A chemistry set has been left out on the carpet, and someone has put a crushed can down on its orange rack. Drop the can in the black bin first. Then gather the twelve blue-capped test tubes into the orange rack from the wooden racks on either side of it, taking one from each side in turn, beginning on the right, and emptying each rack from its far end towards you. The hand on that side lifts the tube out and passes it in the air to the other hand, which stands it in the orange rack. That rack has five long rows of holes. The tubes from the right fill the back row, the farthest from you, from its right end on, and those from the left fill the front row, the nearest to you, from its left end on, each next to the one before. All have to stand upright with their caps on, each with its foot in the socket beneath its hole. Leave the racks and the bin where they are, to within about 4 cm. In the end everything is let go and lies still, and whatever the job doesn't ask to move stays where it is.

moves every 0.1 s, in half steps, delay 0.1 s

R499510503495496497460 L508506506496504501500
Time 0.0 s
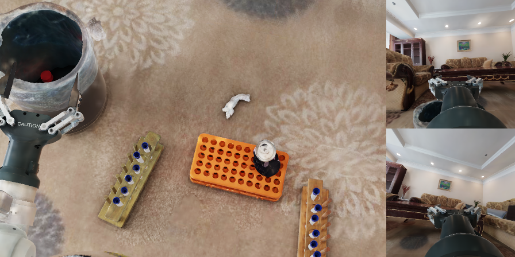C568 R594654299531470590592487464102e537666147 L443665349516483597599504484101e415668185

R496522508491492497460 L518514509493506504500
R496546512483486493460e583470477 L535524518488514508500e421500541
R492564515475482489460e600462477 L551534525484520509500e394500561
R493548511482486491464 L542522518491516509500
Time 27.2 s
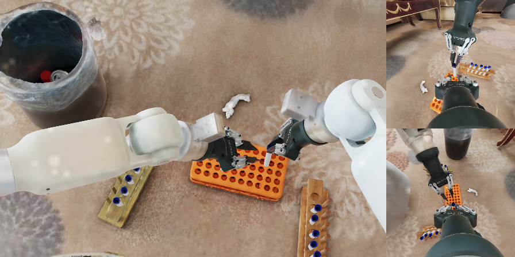C568 R544748337468594511534501594014e599668247 L540754340572568514518502402025e406673297

L527506506495500491500
L533506510495500491500
L531506511498500494500
L527504512
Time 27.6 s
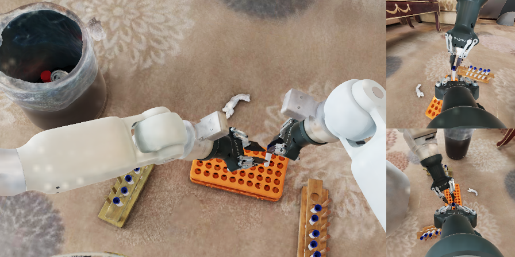C568 R544748337468594511534501594014e599668247 L545755340575565511517498401025e409675297

L515502508500498500474
L508502506500498500474
L501500504500500500484
L502500506500500500489e501492510
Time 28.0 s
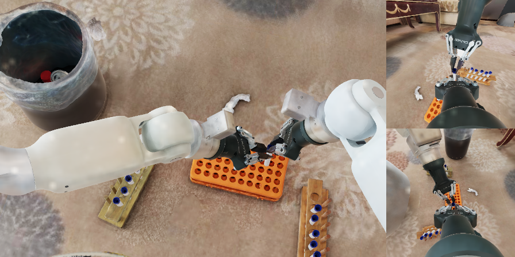C568 R544748337468594511534501594014e599668247 L548755341576564512517497402012e412675298

R498500501500500500514 L500500506500500500489
R498500501500500500511 L499500504502500499489
R497500499501500502509 L499500504
R500500500
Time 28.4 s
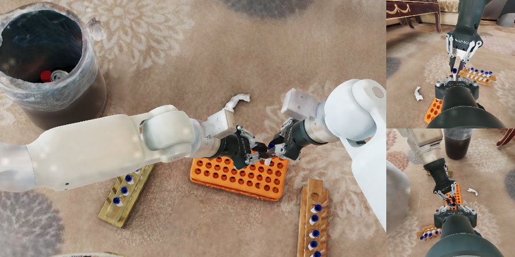C568 R544748337467594511534501594023e599668247 L548755341576564511517498401012e412675299

R511488494 L502504506
R521478489 L507508508
R543484477505510509500 L516518511501500502490
R554496467509518516500 L521526518
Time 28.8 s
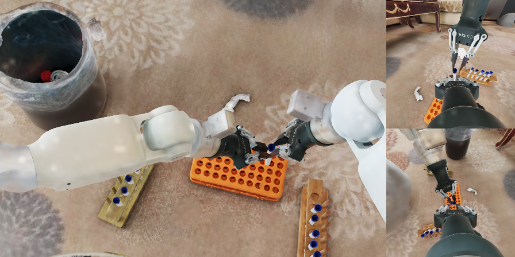C568 R547745336466593512535501594024e601667243 L549757342576564512517498402012e413675299

R545508470506514511500 L515520514
R539514472507514515500 L520530515501500504490
R544518475514518523500 L530542521504500505490
R547526472506516513500 L526528515
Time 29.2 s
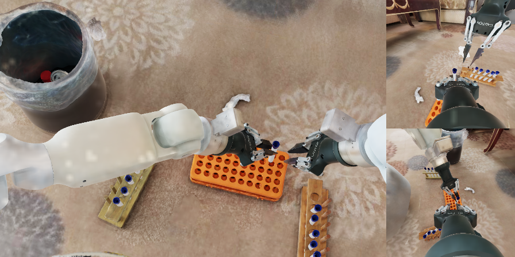C568 R554747331457587522545499589024e605668229 L553762346574566513517499402012e419677300

R542524473506516513500 L518532515
R540516480513518519500 L522536520501500504490
R547526472507516515500 L524532515
R537522479506514511500 L517524513
